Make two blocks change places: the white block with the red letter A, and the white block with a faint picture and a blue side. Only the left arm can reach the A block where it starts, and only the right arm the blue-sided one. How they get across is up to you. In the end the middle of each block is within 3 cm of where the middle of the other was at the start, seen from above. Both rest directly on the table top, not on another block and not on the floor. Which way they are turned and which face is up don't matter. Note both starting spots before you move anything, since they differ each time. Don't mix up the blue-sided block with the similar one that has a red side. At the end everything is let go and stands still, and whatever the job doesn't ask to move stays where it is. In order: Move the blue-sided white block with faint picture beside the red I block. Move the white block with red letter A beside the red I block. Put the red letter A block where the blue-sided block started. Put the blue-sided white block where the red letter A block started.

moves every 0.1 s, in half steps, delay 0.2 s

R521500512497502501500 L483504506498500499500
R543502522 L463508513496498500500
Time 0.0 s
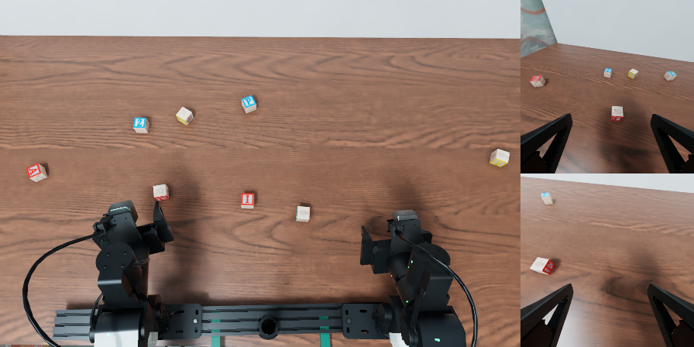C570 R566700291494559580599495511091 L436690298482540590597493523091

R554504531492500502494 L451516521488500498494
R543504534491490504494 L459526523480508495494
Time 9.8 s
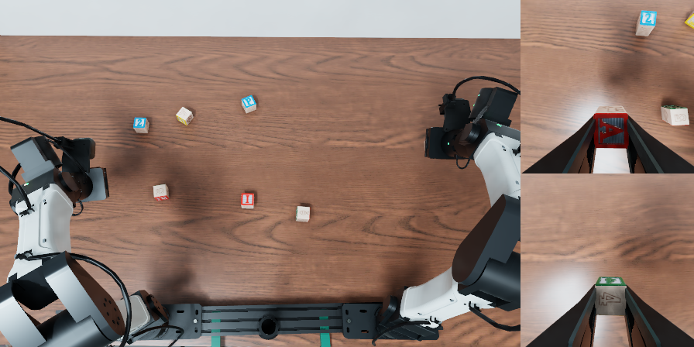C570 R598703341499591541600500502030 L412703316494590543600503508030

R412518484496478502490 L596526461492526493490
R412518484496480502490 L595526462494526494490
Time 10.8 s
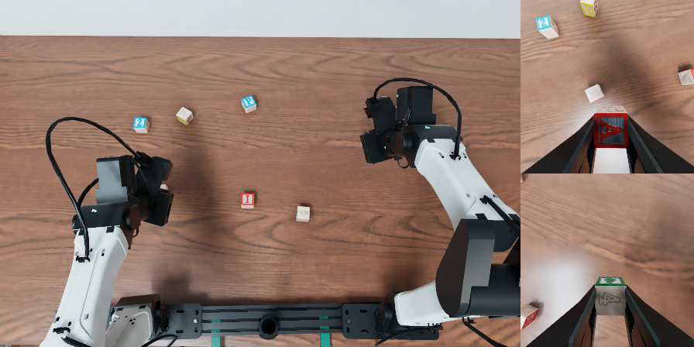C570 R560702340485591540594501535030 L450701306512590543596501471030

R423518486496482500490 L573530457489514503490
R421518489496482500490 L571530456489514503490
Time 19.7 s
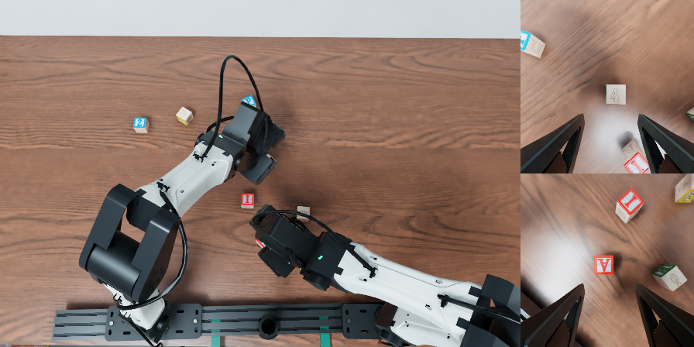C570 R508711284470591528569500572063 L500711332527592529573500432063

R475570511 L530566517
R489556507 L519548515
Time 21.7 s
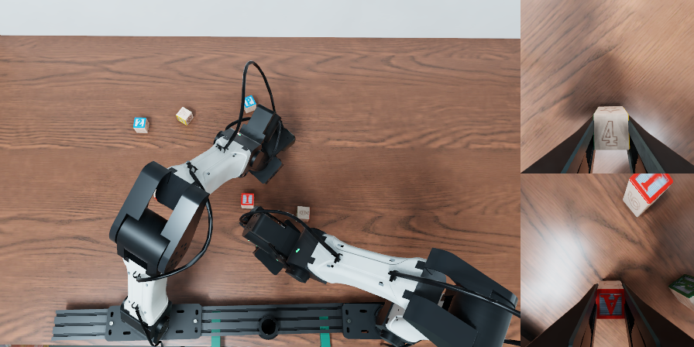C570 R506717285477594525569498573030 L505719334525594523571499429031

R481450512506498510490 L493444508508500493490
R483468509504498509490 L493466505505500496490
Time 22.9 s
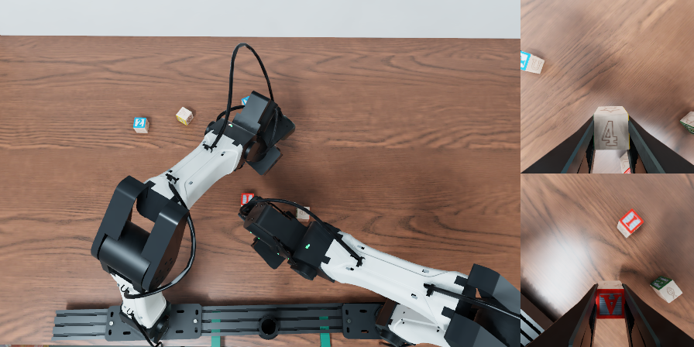C570 R504708287471592527568500573030 L504709336528592528570500429031

R525498509 L476500498500498500490
R547498518500504500490 L453500498
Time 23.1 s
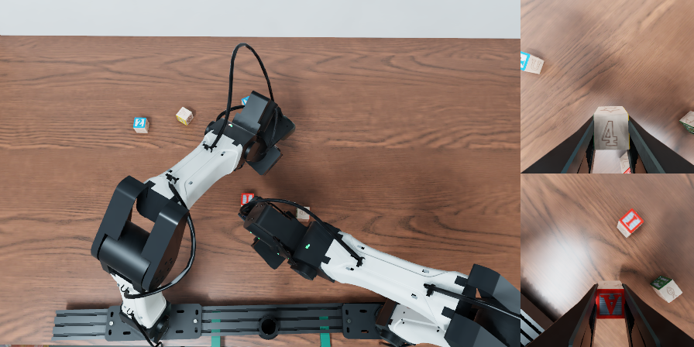C570 R504708287471592527568500573030 L504709336528592528570500429031

R571500525500508500490 L430502494499492502490
R587516517498510496490 L422508488498488503490
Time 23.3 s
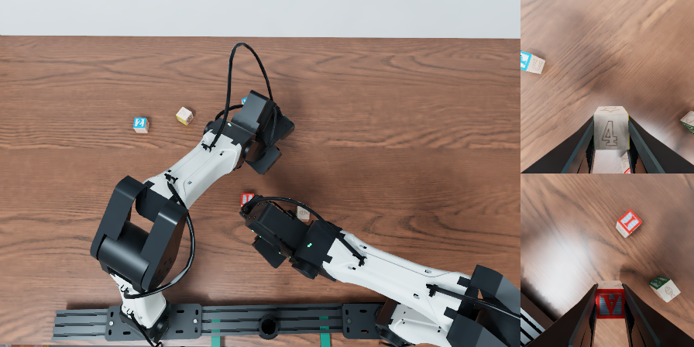C570 R505705290469591529570501572030 L502707337529591529571500430031

R594524512495512493490 L422514483496484502490
R591524510493514492490 L422514483497482501490
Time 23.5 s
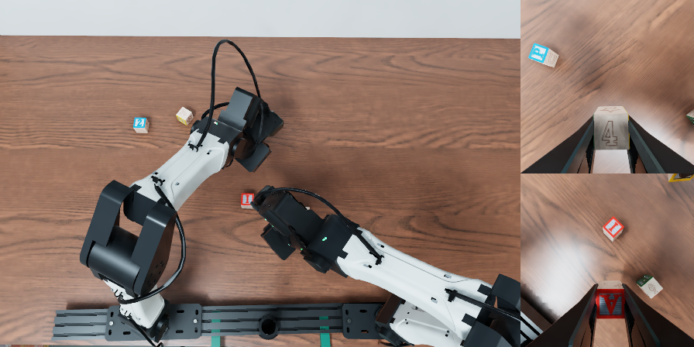C570 R512704293469590532573501568030 L495706337527591530574500433031

R588522511494514494490 L421514485497480501490
R588524511494514494490 L423514486497480501490
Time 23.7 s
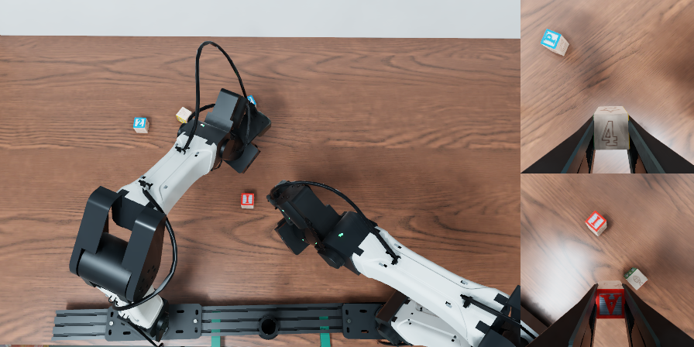C570 R519704296472590533577500564030 L489706336526591531577500437031

R587524508494514494490 L423514486497480501490
R586524507492514493490 L423514486497480501490
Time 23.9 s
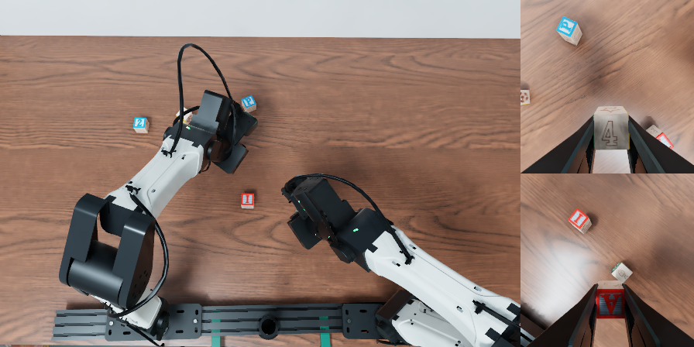C570 R526703299474590535581500559030 L482706336524591533581500441031

R586524507491514495490 L423514486497480501490
R583524508493514496490 L426514485497480501490
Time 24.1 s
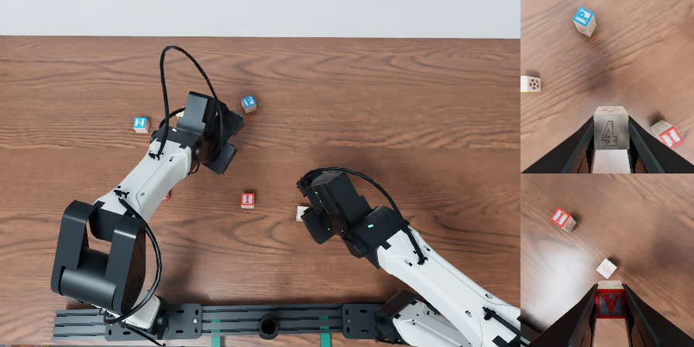C570 R533703301476590537584500554030 L475706336522591535585500447031

R582526505492512498490 L426514485497482501490
R580526504492512498490 L426516485496482500490
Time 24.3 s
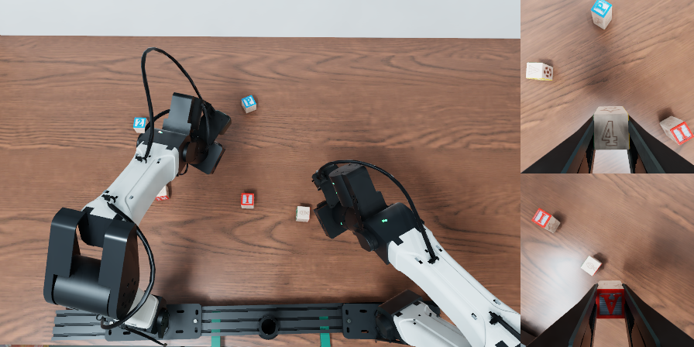C570 R540702304479590538587500548030 L468705335519591536588500452031

R579526503490512497490 L426516485496482500490
R574524503489512499490 L427516483495480501490
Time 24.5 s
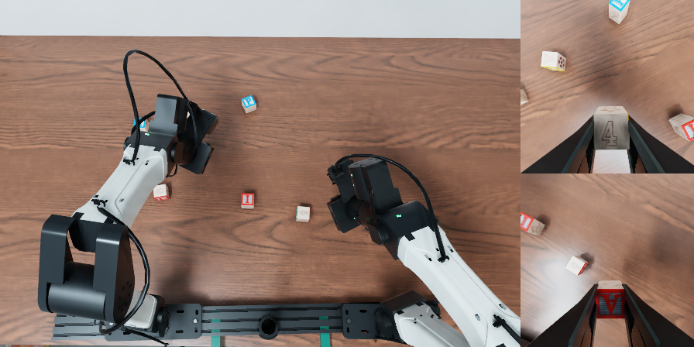C570 R547702307482590540590499543030 L462705335517591538591500458031

R572522507491512500490 L428518482495480501490
R571520513493512500490 L427518479495480501490
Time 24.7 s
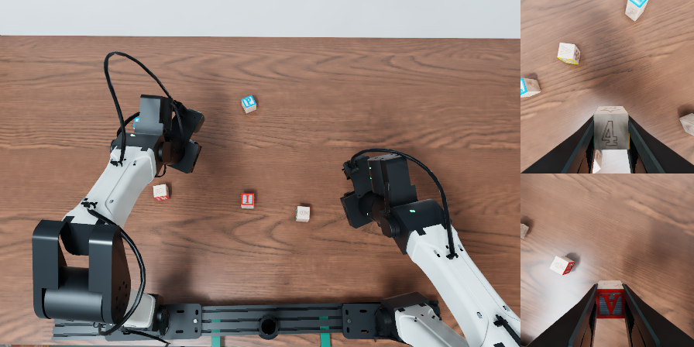C570 R554702308484590540593499537030 L455704336515591539593500463031

R570516519493512500490 L425520478493482500490
R568510525495512501490 L427518479494482499490
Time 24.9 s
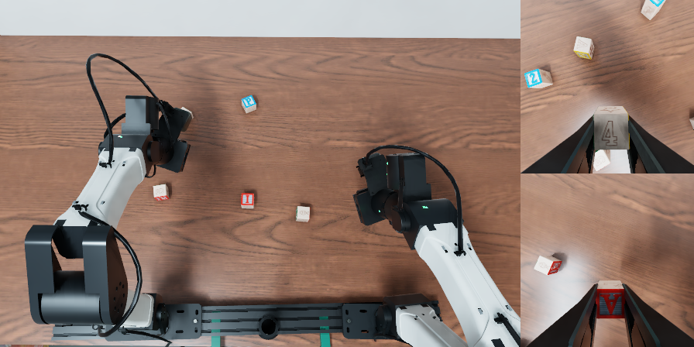C570 R561704309487591540595500532030 L449704336512591540595501469031

R569506528497512501490 L429518480494482499490
R569506528499512502490 L431518479494482499490
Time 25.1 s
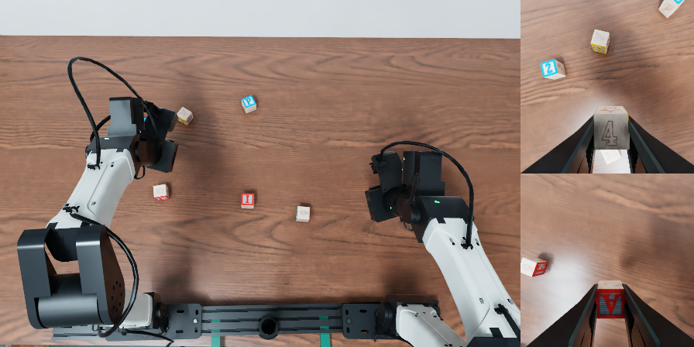C570 R568704311489591540596500526030 L442704335510591541597501475031

R571506529499512502490 L431518479494482499490
R572506532498514503490 L430516481494482499490
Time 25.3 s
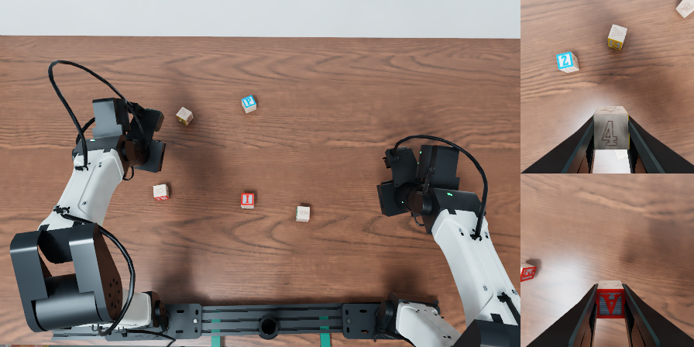C570 R575703313492591540598500521030 L435704335507591541598501481031

R572506532498514503490 L430516485494482499490
R572506532498514503490 L430516490496482500490
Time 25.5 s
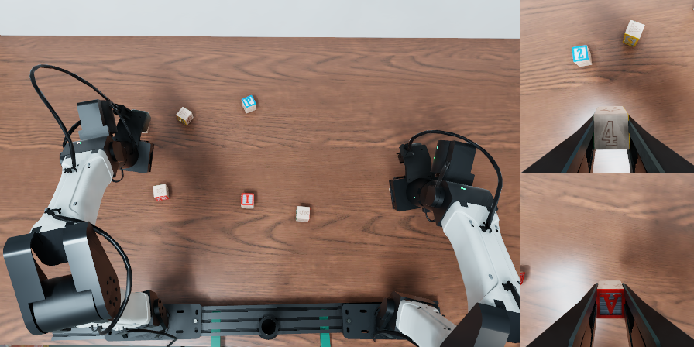C570 R581703315494591540599500516030 L429704333505591541599501487031

R572508532499516502490 L429514496497482498490
R572508532499516502490 L428518498495480497490
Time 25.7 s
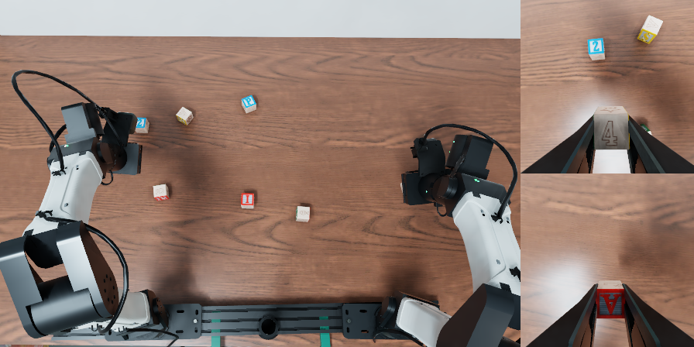C570 R588703318496591541599500510030 L422703332502591542600501493031

R573510530498516503490 L429520496493480496490
R574510528498518503490 L430522494493480496490
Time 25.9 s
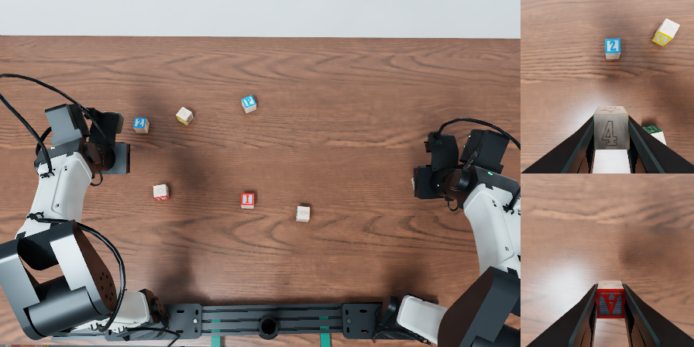C570 R594702321498591541600500505030 L416703332499590543600501499031

R574512528498518503490 L429522496495480497490
R573512530498518503490 L426522497495480497490
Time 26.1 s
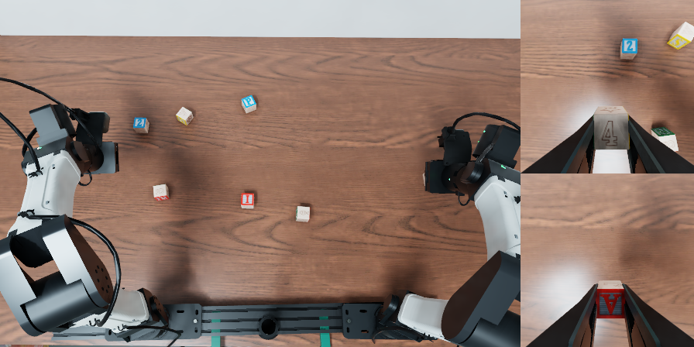C570 R601702323501591541600500499030 L409702332497591542600501506031

R574512531498518503490 L427524495493480496490
R574514528497520505490 L426524497493480496490
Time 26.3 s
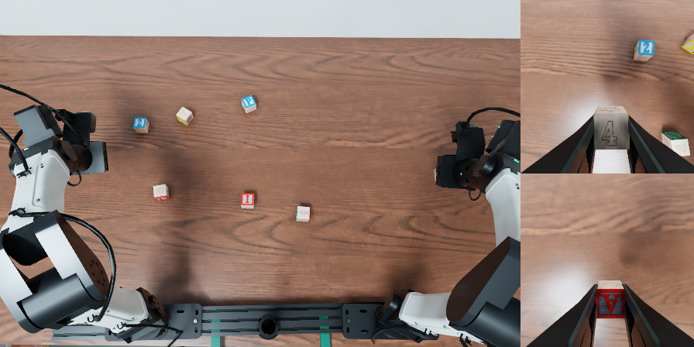C570 R608701326503591542600499494030 L403702332494590542599501512031

R575516527495522504490 L427524495493480496490
R574518524494522506490 L427524495493480496490
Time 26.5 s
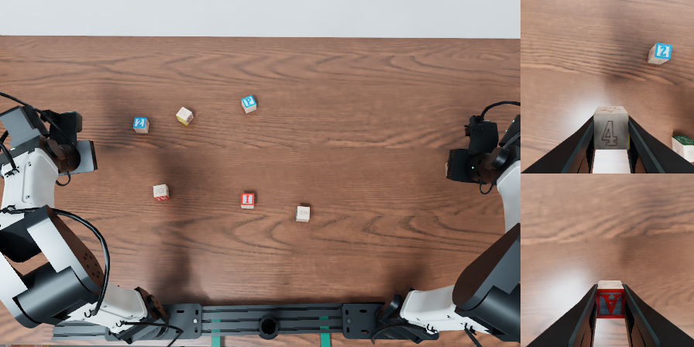C570 R615700329506590542599499490030 L396702331492590542598501517031

R577520523494524506490 L425526494493478496490
R579522522495526504490 L424528496493478496490
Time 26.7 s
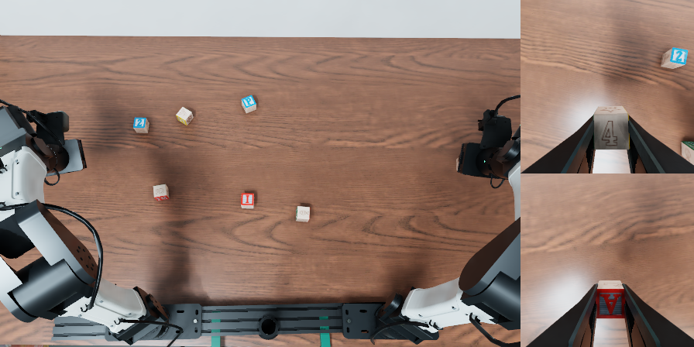C570 R621700332507590542599499485030 L390702331490590541597501522031

R579524522495526504490 L423532493493476496490
R579528520493526505490 L423536493493474496490
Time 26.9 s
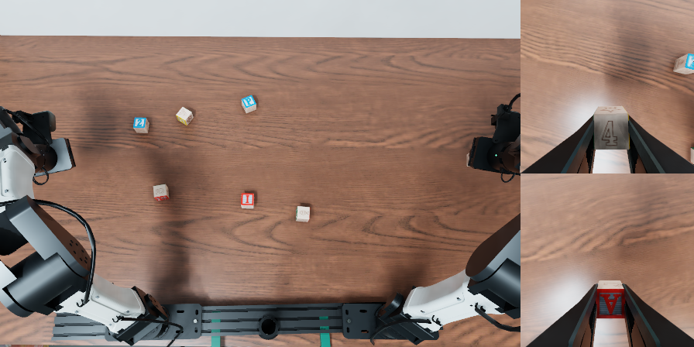C570 R628699334509590542598500479030 L383701331488590541596501527031

R580536521493526505490 L424544491493474496490
R580542521494528503490 L423550490491474495490
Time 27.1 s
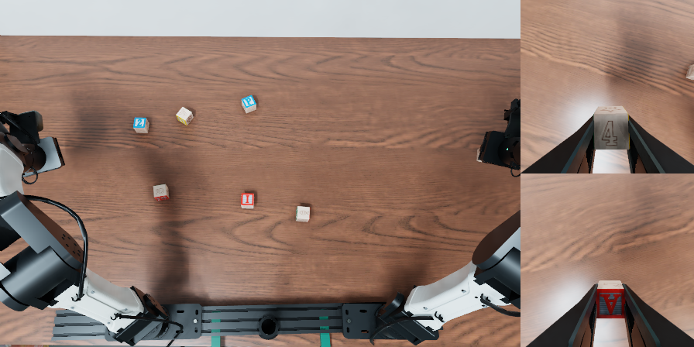C570 R634699337511590542597501474030 L377701331486590541595500532031

R577554519494526503490 L427562491491474495490
R572562516493526505490 L430568490493476496490
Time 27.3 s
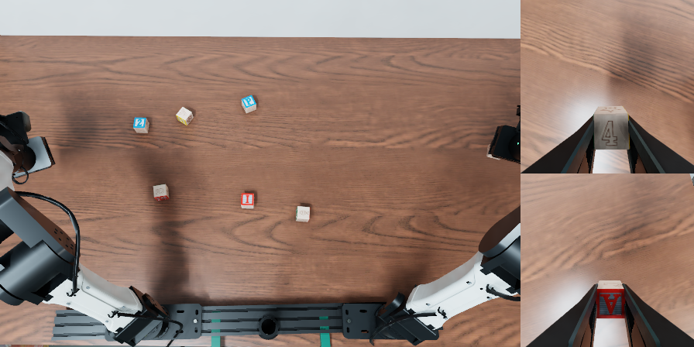C570 R641700340513590542595501469030 L371703331484590540593500538031

R547556506493518505490 L455560490493482496490
R534564501493514505490 L467564493492486498490
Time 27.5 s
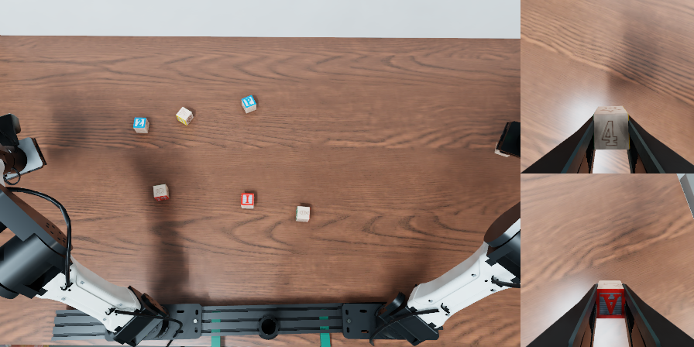C570 R647702342515590541593501464030 L365706330482590539591500542031

R527564501494512503490 L473564499494490499490
R530568503494510503490 L474570497494490499490
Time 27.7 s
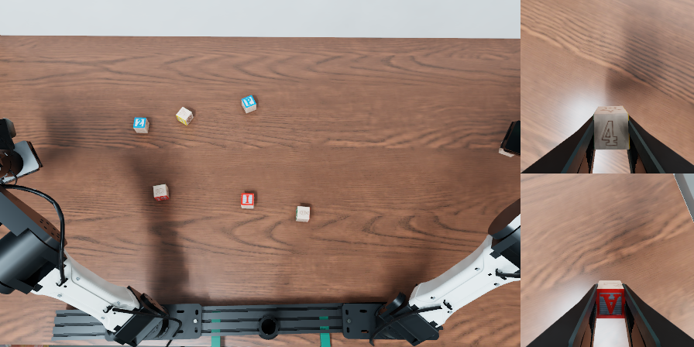C570 R649705342516590540592501461030 L363708330482591538589499545031

R523562497494510503490 L480564491493490496490
R516558496495508501490 L487560490491492495490
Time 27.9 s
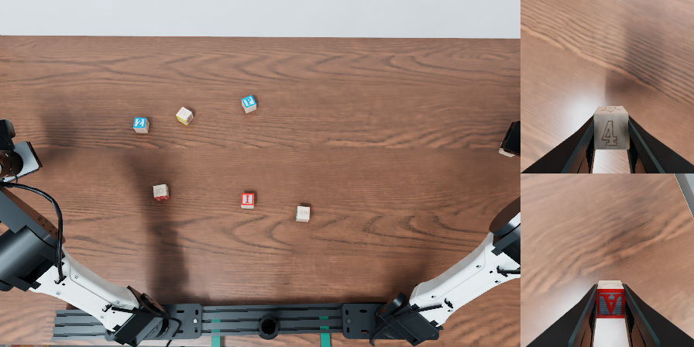C570 R651708343516590540592501460030 L361711331481590538589500545031

R510554494495506501490 L493558492493494496490
R503558490494506503490 L495558493492494498490
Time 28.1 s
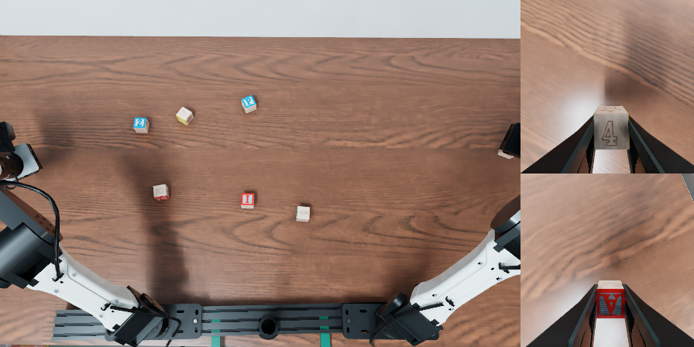C570 R653710344517590540591501459030 L360713330481590538589500546031

R500566488492506507490 L498558492493494496490
R497568485489506507490 L502564488490494494490
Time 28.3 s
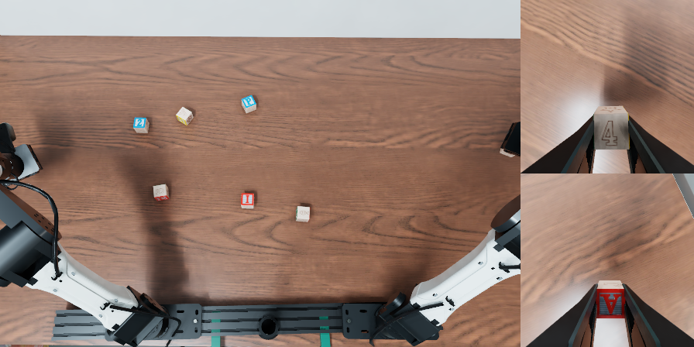C570 R654710345518589541591500459030 L359714331480590539589500546031

R495572481489506507490 L504568484490494494490
R497570482490506506490 L507568483490494494490
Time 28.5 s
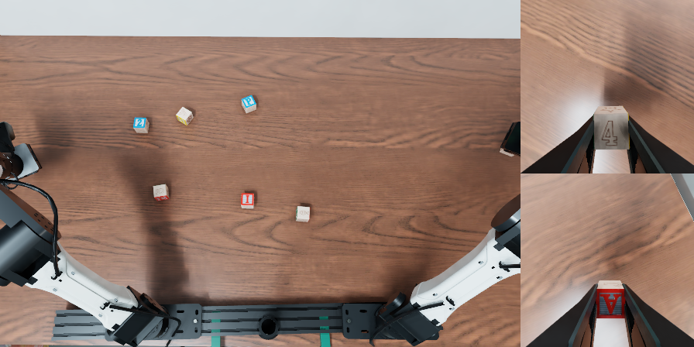C570 R654712345518589541591501459030 L358714331479590539589500546031

R495566481490506506490 L508566482490494494490
R491566476488506509490 L509564480489494491490
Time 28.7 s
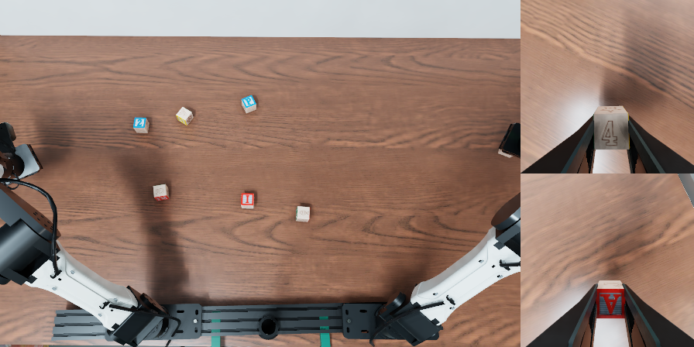C570 R655712346519589542591500459030 L358715332478589540589501546031

R489564475488506509490 L512562479487494490490
R491560476488506509490 L511558481489494491490
